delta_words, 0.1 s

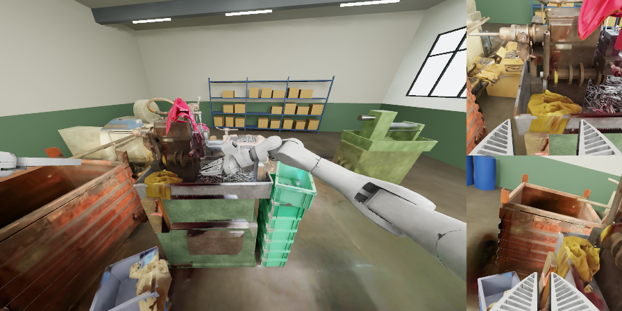R -138 345 524, -89 42 16, 7 -21 97, 12. L -546 205 365, 1 50 87, 100 0 -1, 74. Base. Camera 359, 0 45 89, 100 0 0

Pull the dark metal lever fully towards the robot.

R right 10 up 40 away 17 tipaway 3 ccw 2 open 1 L right 0 tipaway 0 open 1 B500500500
